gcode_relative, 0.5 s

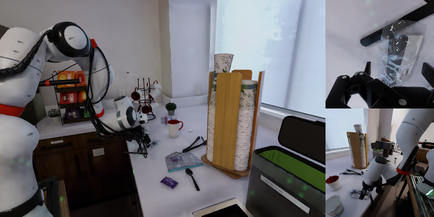R 549 239 29, 35 6 -93, -20 98 -2, 88. Camera 143 -574 512, 54 79 -27, 82 -58 -4

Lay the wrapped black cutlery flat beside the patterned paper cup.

G91 G1 X1.0 Y0.4 Z-5.0 A0.1 B-0.2 C-0.1 S87.8
